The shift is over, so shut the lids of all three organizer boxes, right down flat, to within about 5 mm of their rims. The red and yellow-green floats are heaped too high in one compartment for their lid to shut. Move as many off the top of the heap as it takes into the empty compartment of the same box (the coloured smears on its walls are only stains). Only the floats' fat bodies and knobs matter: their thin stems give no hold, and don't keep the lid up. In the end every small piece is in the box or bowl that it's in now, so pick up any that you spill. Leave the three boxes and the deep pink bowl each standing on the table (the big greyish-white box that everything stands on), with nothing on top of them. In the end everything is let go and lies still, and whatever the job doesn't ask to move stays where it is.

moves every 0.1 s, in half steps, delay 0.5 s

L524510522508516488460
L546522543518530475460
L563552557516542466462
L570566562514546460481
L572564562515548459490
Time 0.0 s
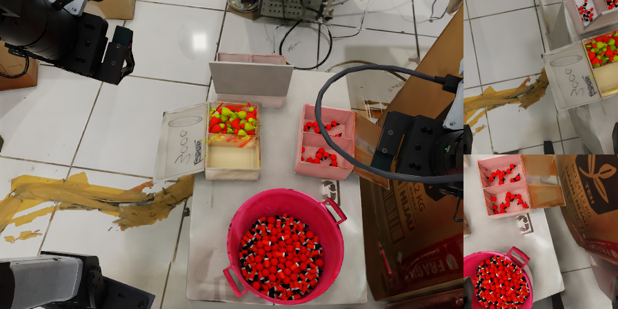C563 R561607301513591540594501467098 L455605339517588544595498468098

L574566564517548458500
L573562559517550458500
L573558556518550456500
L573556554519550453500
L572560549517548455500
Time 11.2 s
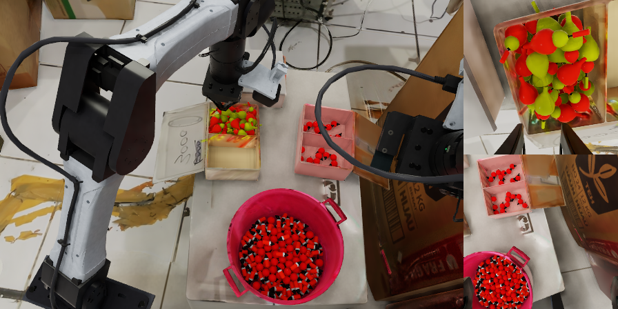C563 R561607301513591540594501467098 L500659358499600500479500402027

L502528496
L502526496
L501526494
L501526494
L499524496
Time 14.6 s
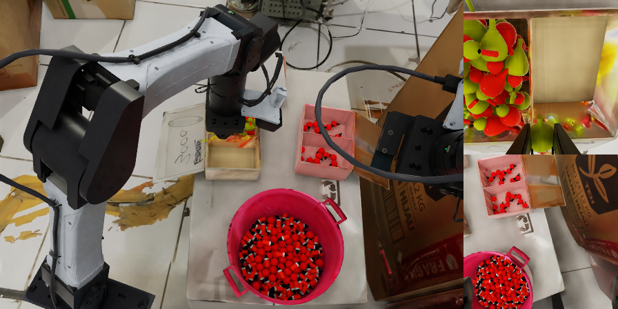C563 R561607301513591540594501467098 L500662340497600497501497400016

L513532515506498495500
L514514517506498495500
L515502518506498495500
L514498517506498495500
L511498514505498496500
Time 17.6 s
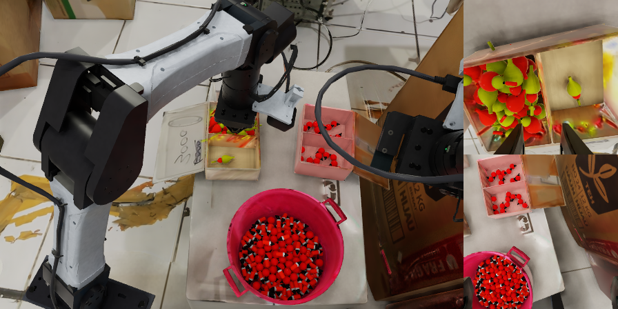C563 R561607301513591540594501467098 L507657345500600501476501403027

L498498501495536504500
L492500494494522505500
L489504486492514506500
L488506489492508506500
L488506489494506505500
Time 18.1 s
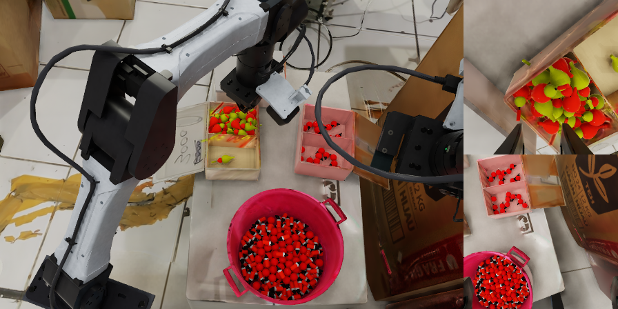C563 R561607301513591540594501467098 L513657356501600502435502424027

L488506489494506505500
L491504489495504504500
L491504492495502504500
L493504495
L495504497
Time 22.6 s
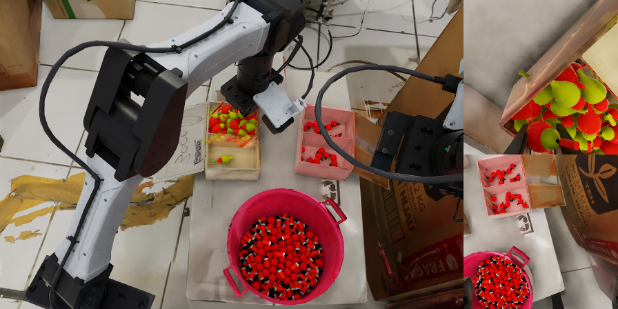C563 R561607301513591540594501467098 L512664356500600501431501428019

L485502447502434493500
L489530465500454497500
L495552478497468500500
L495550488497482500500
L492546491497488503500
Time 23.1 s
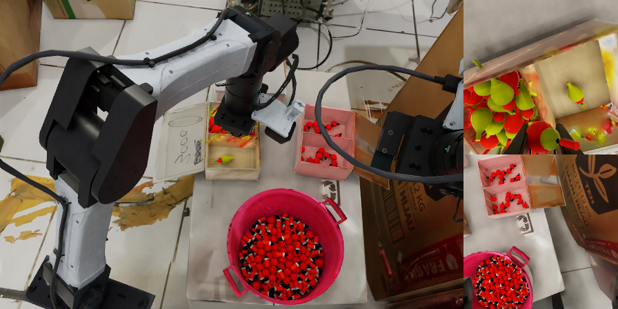C563 R561607301513591540594501467098 L507661342500600501469501405019

L494530492497492503500
L495516494495494504500
L496506493495496504500
L494504492495496504500
L494502492494496505500
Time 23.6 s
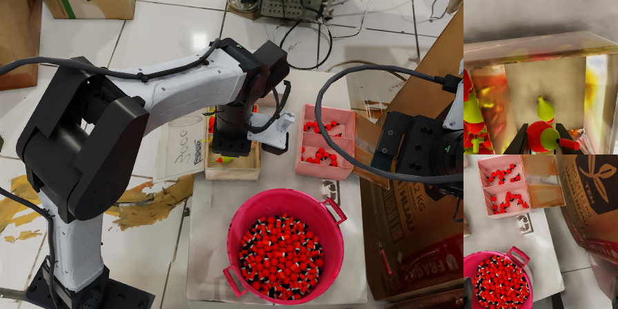C563 R561607301513591540594501467098 L504669336500600501491501400019

L492502491494496505500
L492502491494498505500
L494498492
L496496495
L500496497
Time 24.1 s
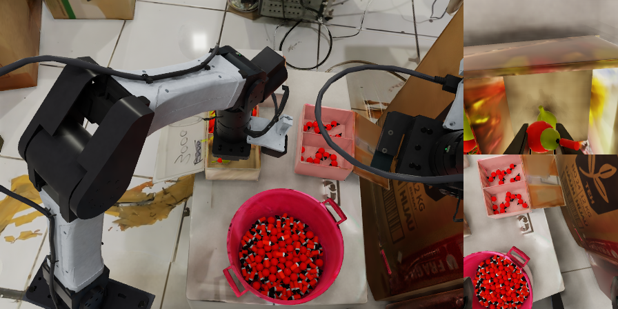C563 R561607301513591540594501467098 L504671336501600502493502400019

L503496500
hold
hold
hold
hold
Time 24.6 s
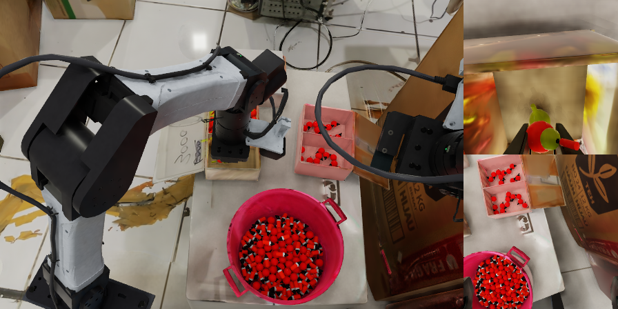C563 R561607301513591540594501467098 L503672335499600500494499400019

L494500492497500503514
L489500486494500505509
L489466486495500504500
L491432489
L505416512498496501500
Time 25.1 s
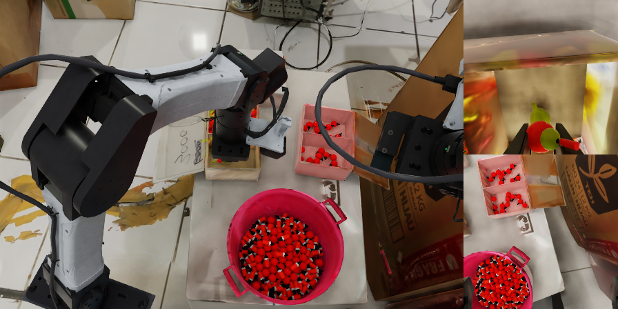C563 R561607301513591540594501467098 L503672335499600499494499400019

L516414531500492500500
L526438554500490500500
L531474565495488504500
L526500559494490505500
L523502553497494503500
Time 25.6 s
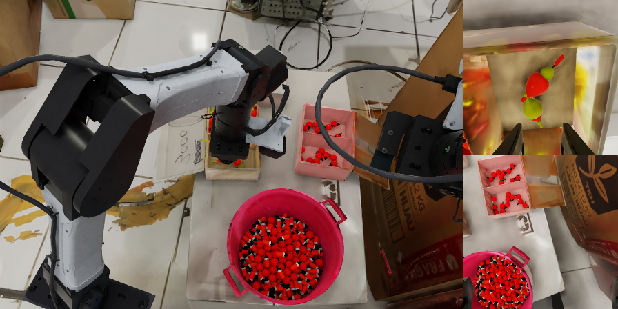C563 R561607301513591540594501467098 L503668334497600497494497400028

L509496526
L499492511
L489496499
L489500499
L491500502
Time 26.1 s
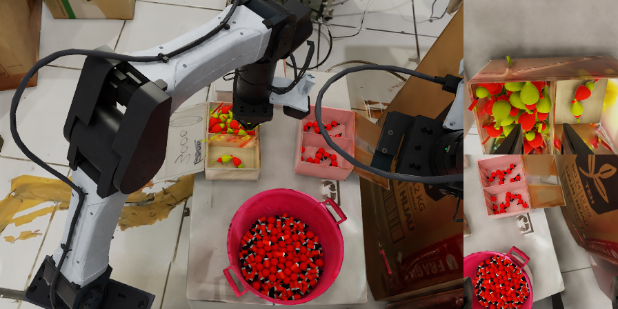C563 R561607301513591540594501467098 L513658348500600500498500400028

L491500502
L494498502
L496500501
hold
hold
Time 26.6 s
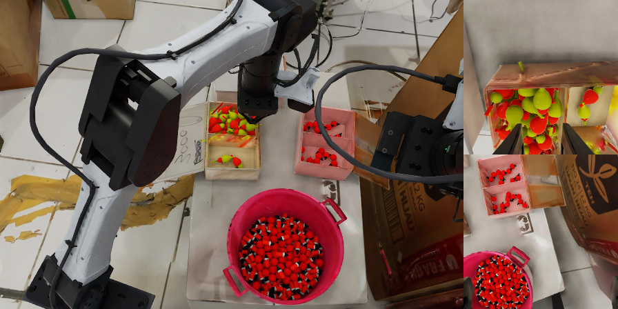C563 R561607301513591540594501467098 L514657350499600499499499400028

hold
L495502504498472501500
L491504508498444501500
L487504513500420503500
L489504515500408503500
L490504516500404503500
L493504519500400503500
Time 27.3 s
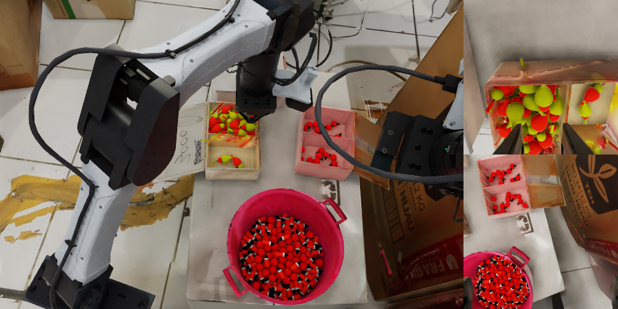C563 R561607301513591540594501467098 L513657350499600499500499400028

L494504521501400502500
L494504521501398502500
L494502521501402502500
L495502522501406502500
L498500520503426500500
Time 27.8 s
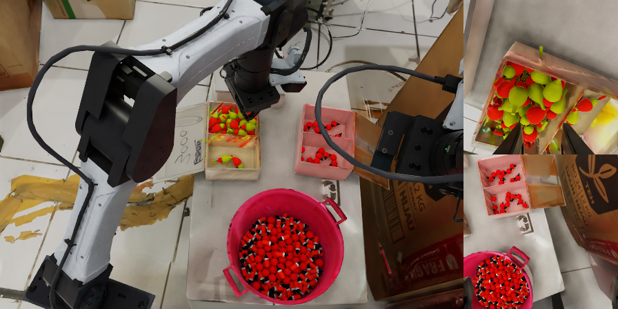C563 R561607301513591540594501467098 L510657352499600498545499411028

L500498516503442500500
L502498509503464500500
L504498507503478500500
L502500506501488502500
L501502507503494503500
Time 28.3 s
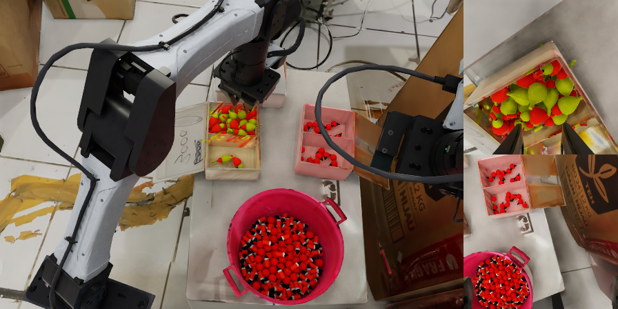C563 R561607301513591540594501467098 L509657355500600498586499449028

L501500507
L501502507
L502502506
L500502503
hold
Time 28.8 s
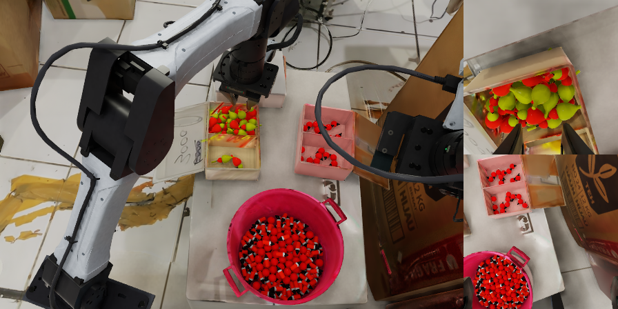C563 R561607301513591540594501467098 L508657355501600499594499467028

hold
hold
L501512504504500499500
L502524506506500498500
L502532506506500498500
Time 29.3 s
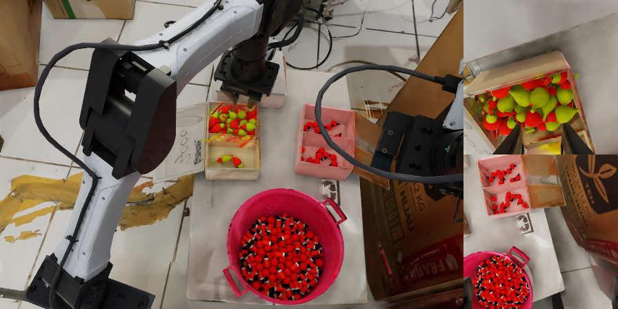C563 R561607301513591540594501467098 L509657356501600499595499468028

L502528506506500498500
L506518511508500494500
L508518509506500495500
L505522506506500495500
L505524506505500496500
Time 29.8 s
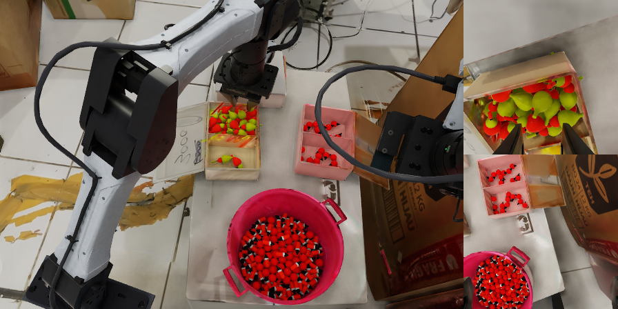C563 R561607301513591540594501467098 L508660356499600498595500468028

L501526502
L501522502503500497500
L501516502
L500514500
L500514497
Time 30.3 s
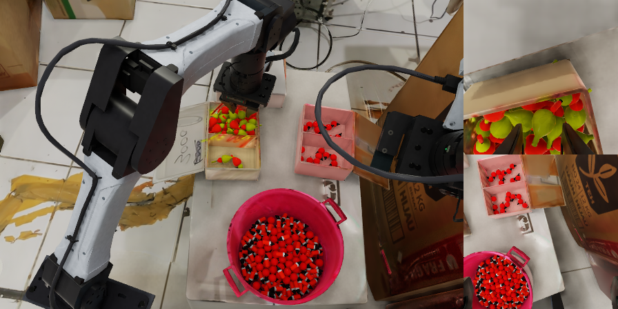C563 R561607301513591540594501467098 L508666356499600499595500468028

L500514497
L500514497
L499514498
L499514498
L500514497
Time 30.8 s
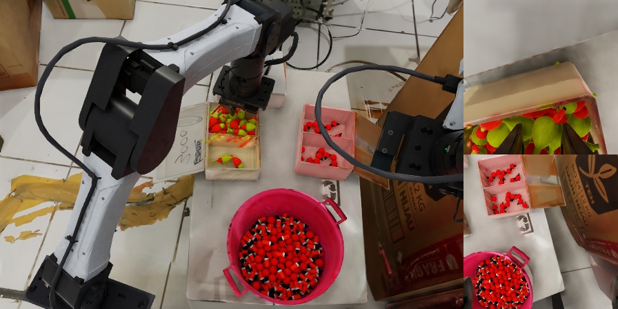C563 R561607301513591540594501467098 L508667356499600499595500469028

L500522497499500498485
L500532497497500500485
L502528496499500498491
L500522497
L499522496
L498522494
L498522494498500501506
L496522495
L496524495
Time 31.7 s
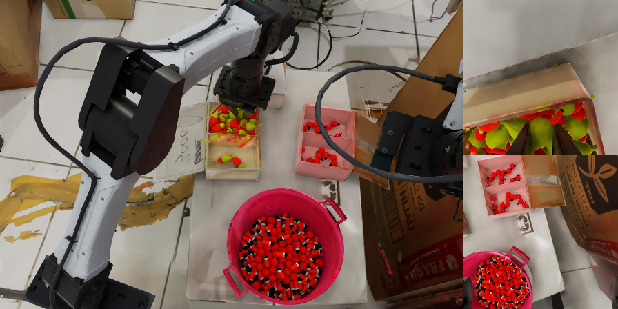C563 R561607301513591540594501467098 L509667356500600500595500469017

L496522495
L496522495
L496522495
L494496489497500503500
L489468483494500502500
L498446491500492500500
L507428496505484496500
L510438471506472495500
L504456439503462495500
L500468406503458495500
L505470400506456492500
L510486421509462490500
L513506440511468488500
L510538468508478491500
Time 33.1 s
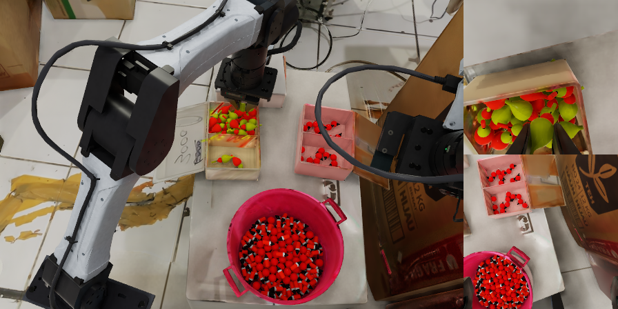C563 R561607301513591540594501467098 L509661355500600500597500477017

L507560486505486493500
L506554501505492493500
L503546503503496495500
L503530503
L504518502
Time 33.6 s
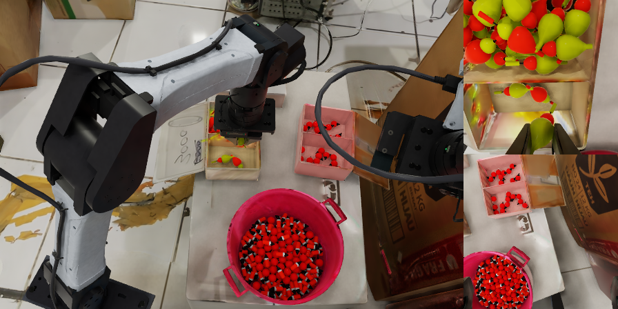C563 R561607301513591540594501467098 L507662336498600498600502498017

L506510501
L502508499
L500508497
L500508497
L500506497
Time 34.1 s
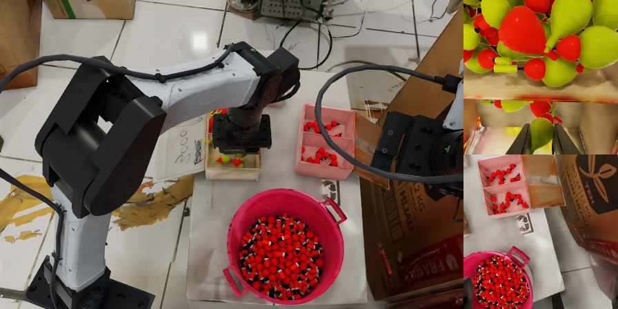C563 R561607301513591540594501467098 L507670334499600499600501502017

L500504497
hold
hold
hold
hold
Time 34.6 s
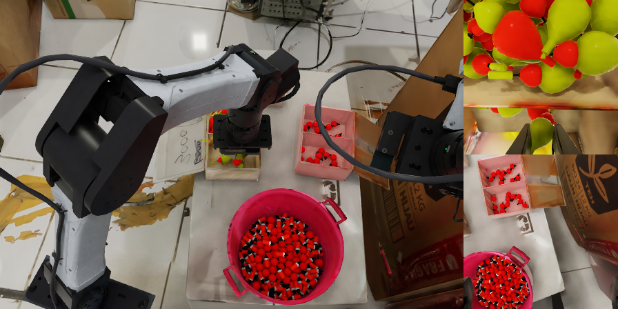C563 R561607301513591540594501467098 L507671334500600500600500502017

L494498492497500503514
L489498486494500505510
L489466486495496504505
L490432488497490503500
L492418509500472503500
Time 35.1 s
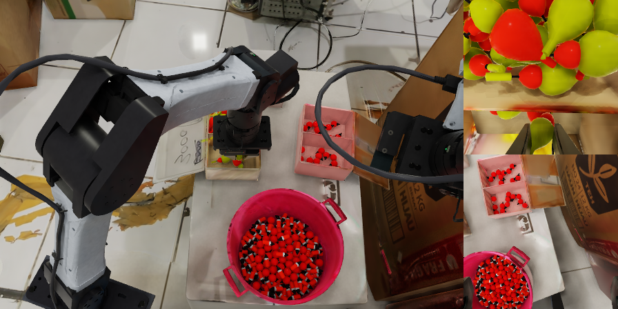C563 R561607301513591540594501467098 L507672334500600500600500502017

L497408534503454500500
L491426549504434499500
L479452553500422503500
L472480551495418507500
L477494550492420506500
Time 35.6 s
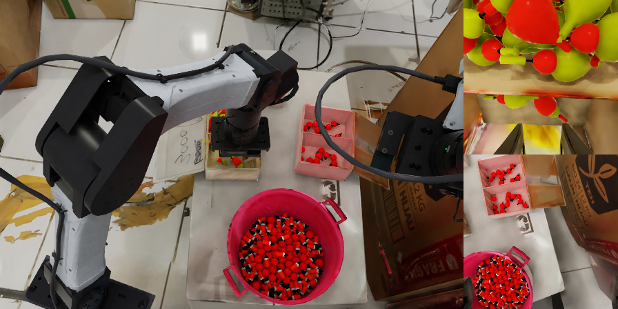C563 R561607301513591540594501467098 L506669333498600497600502505027

L485494541495436504500
L488486533498450501500
L494486515500470500500
L497490505498482501500
L496494498497492503500
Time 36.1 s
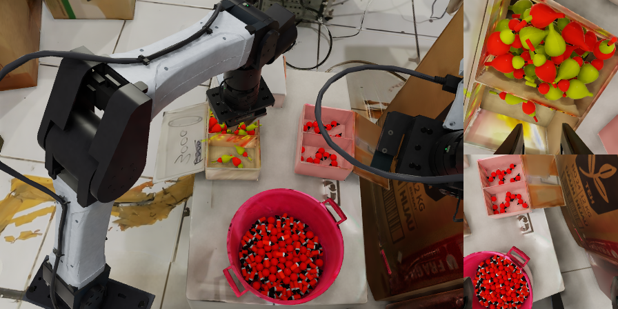C563 R561607301513591540594501467098 L506658345501600501590499544027

L496494498
L496496498
L497496500
L497496500
hold
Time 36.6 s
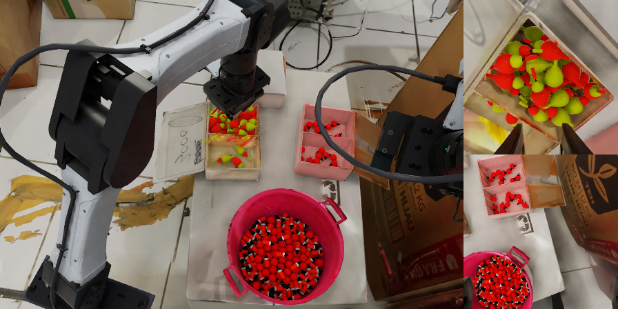C563 R561607301513591540594501467098 L505658350501600501576498565027

hold
hold
hold
hold
hold
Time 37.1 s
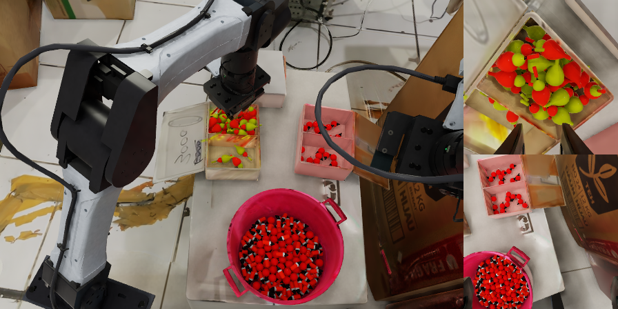C563 R561607301513591540594501467098 L505657350501600500575499566027

hold
L501518504503500500500
L504536507
L502546506
L501550504
L501544504
L502538506
L502534506
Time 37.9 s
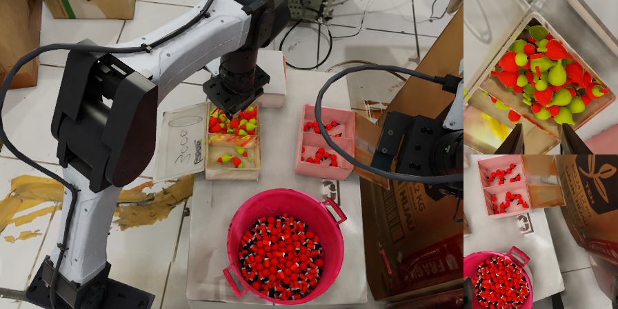C563 R561607301513591540594501467098 L505657350500600500575500566027

L501536504
L500530503
L498526501
L498518501
L498514501
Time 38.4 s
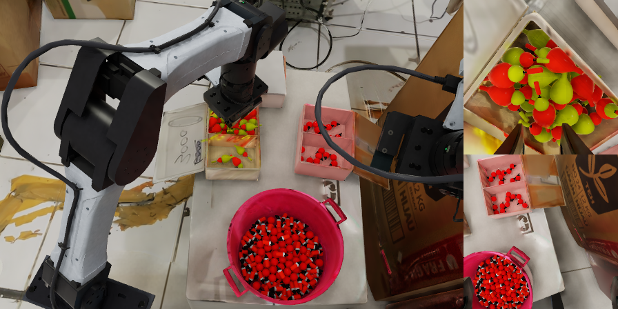C563 R561607301513591540594501467098 L505664350500600499575501566027

L497510500
L497510500
L497510500
L499508498
L499506498
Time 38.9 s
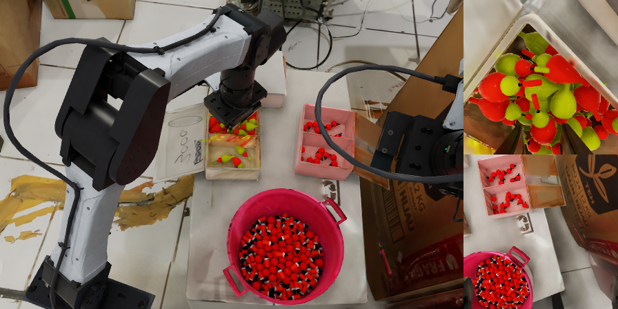C563 R561607301513591540594501467098 L505668350500600500575500566027

L499506498
L499506498500500500486
L499506498500500500486
L496506495498500501492
L495506494
